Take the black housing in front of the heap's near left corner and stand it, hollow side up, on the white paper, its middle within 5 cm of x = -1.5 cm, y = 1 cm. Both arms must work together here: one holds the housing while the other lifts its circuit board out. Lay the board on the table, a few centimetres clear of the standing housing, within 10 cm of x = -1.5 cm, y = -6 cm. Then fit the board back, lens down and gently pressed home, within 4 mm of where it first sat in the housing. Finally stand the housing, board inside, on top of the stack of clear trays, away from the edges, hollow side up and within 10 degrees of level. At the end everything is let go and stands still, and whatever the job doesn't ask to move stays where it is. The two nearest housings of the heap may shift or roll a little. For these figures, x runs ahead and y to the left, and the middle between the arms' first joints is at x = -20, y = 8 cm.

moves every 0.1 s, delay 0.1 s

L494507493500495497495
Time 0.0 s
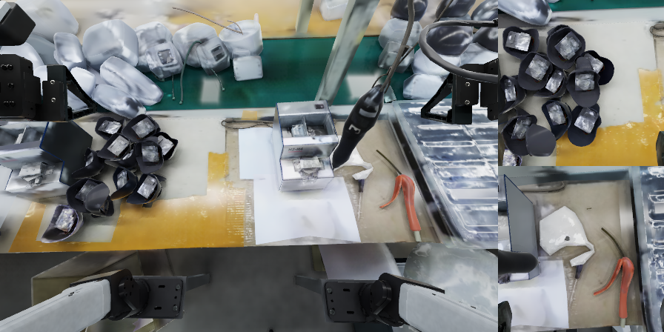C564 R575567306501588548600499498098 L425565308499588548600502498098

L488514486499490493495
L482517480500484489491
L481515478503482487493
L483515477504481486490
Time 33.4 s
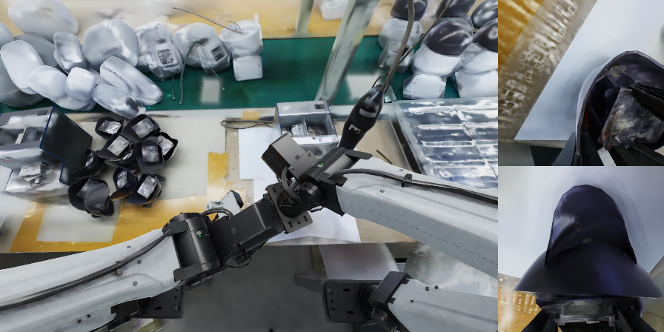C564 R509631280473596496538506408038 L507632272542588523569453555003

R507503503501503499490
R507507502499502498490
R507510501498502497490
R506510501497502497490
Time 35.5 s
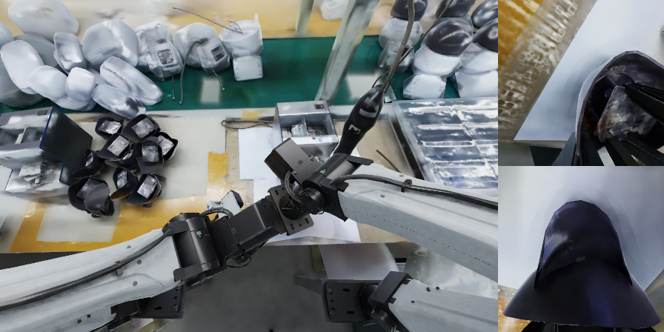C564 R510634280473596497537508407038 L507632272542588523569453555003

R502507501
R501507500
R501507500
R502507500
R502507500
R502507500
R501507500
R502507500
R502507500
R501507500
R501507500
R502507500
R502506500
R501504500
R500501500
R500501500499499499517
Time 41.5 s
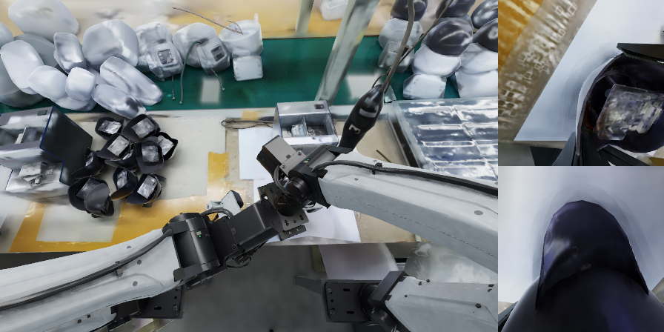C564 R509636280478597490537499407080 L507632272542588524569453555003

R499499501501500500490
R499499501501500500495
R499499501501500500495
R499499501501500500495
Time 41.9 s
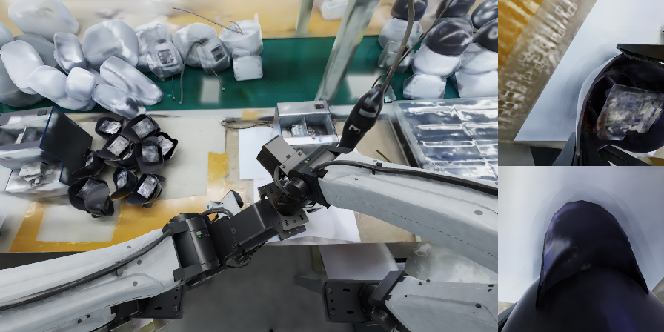C564 R509636280478597490537499407079 L507632272542588524569453555003

R499499501501500500505
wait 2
L500500499500500500528
L500500499500500500528
L502498501500499499517
L507490504501499496500
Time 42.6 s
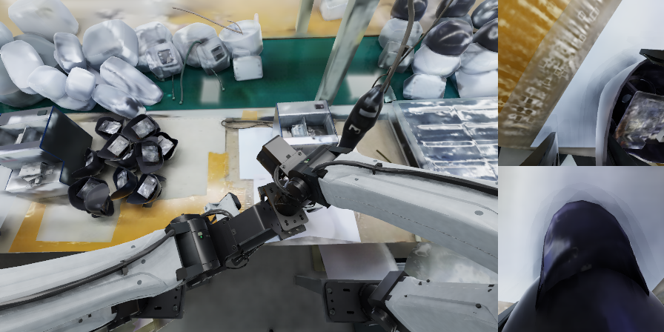C564 R509636281478597490537499407079 L505635271539590522571456555029

L507491503501500496500
L507491503502500496500
L502484500501500497500
L498477498501500497500
L493466496502500496500
L491460494502500496500
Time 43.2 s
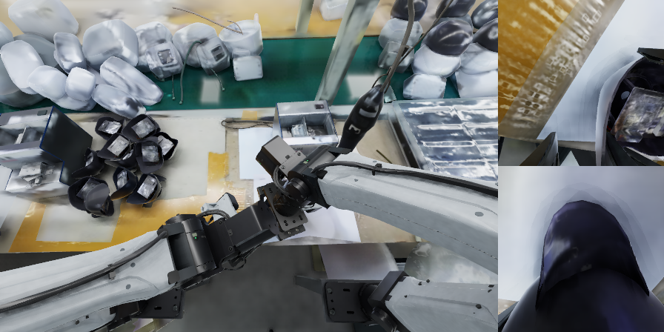C564 R509636280478597490537499407079 L503632270538590522571456556029

R502500501 L485458494500501495500
L483458495499502493500
L495463499500503490500
R497485500500499503500 L496465503502504490500
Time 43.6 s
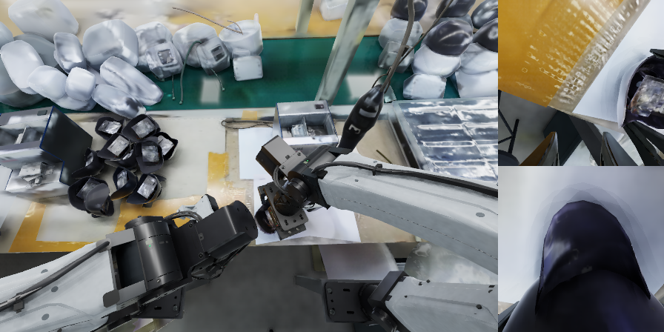C564 R510636281479598492537500407079 L493624266536591520571460558029

R496470502501499504500 L491468504502504493500
R494461505503499506500 L488467504503504493500
R498459506504500506500 L492466506504504492500
R506463500502500504500 L493468505504505493500
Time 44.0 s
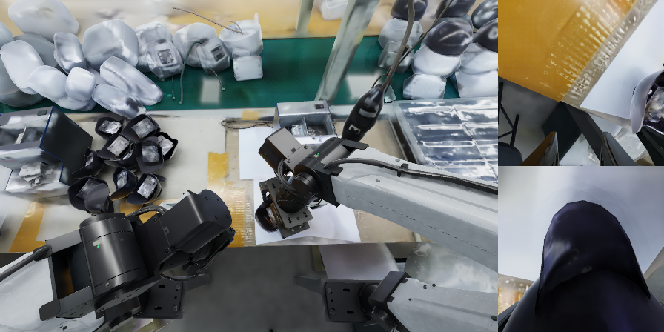C564 R510628282477597494536503407079 L486619266537591519570460559029

R519475492498504501500 L498475507505504495500
R526484489497508500500 L503479508506503495500
R532491485495511498500 L505483509507502497500
R525499485495508498500 L505484509506501497500
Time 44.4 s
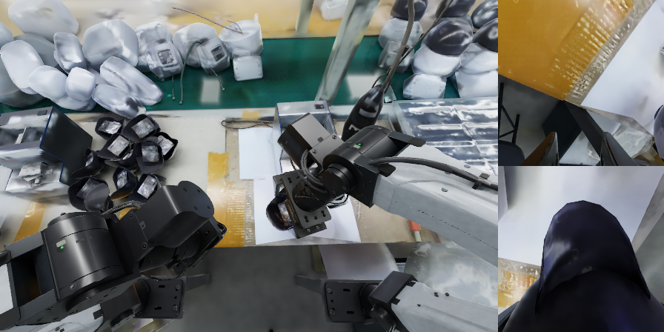C564 R517619281476597497530504405079 L482615267538591519570458558029

R527500486495507498500 L506484508506501496500
R533497487496507498500 L506484508506501496500
R539494486497508499500 L506484508505501496500
R539494488499507500500 L506485508505501497500
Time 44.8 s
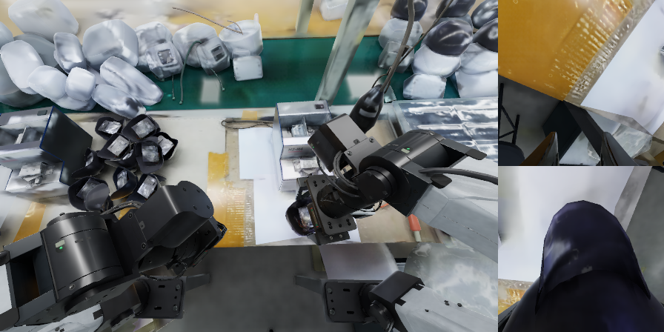C564 R528616277477597497518501402079 L482615267538590519570458558029

R539496489498507499500 L506485508505502497500
R538497490497506499500 L504488506505501497500
R537494496499505499500 L502492504503501498500
R536491501501503500500 L502495503
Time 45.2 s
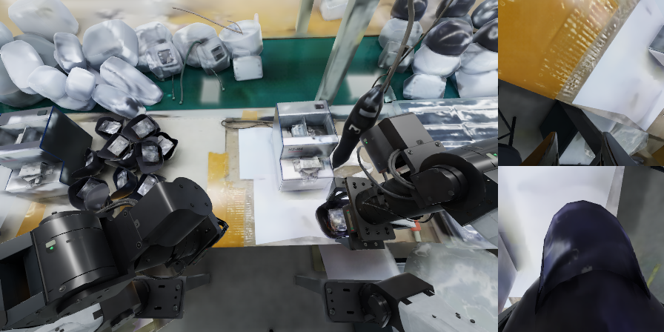C564 R542613276478598501503502400079 L483612268540589522570455556029

R536487505503502500500 L502497502
R524488507504499501500
R526490507503498501500
R531494504499500501500
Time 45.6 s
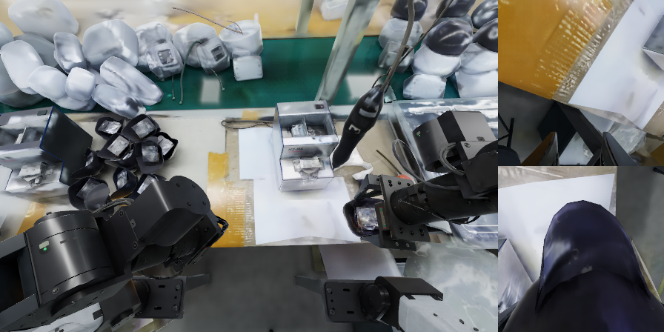C564 R554610276479598504493503400079 L484611269541588522570454555029

R537496504497502501500
R524497505
R526496505500498501500
R531494506501500502500
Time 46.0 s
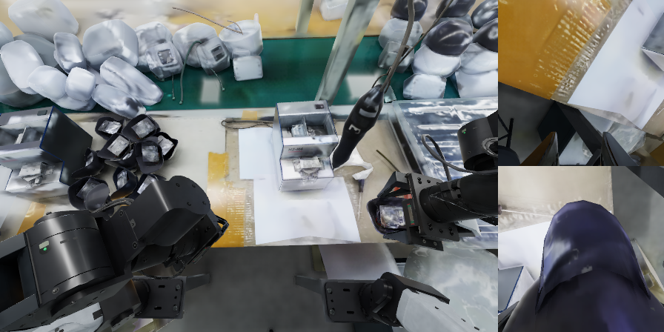C564 R566610277480598504486501401079 L484611269541588523569454555029

R539493507500502501500
R526495506
R526496509501499500500
R530496512502501500500
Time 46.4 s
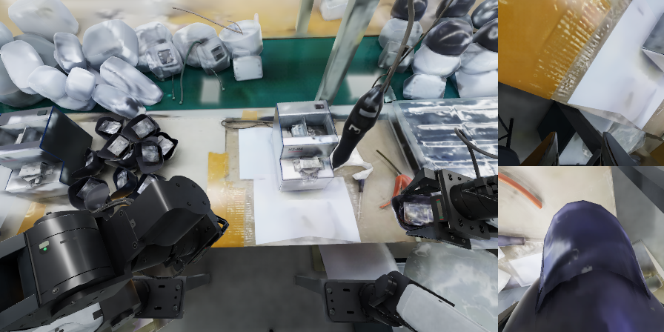C564 R577608278480598505479501402079 L484611269541588523569453555029

R539496516503503500500
R531498514502501500500
R532499515502501500500
R535498517502502500500
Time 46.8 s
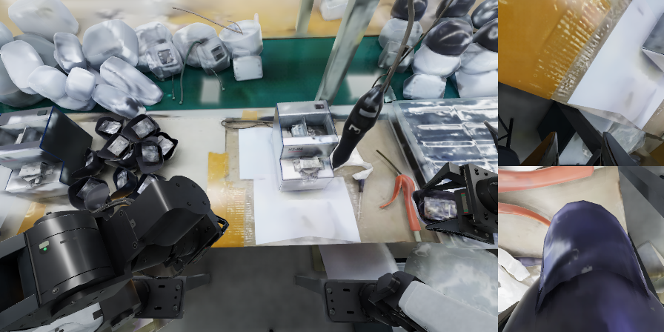C564 R587608281481598507473502404079 L484611269541588523569453555029

R542498520501503500500
R533499516
R532500518501504503500
R533499522501507505500
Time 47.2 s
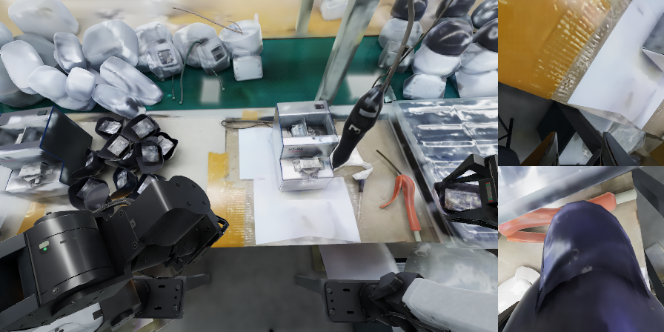C564 R599607285482598508468502405079 L484611269541588523569453555029

R532499523501509507500
R532500523501508506500
R532500522502508505500
R535501524502508504500
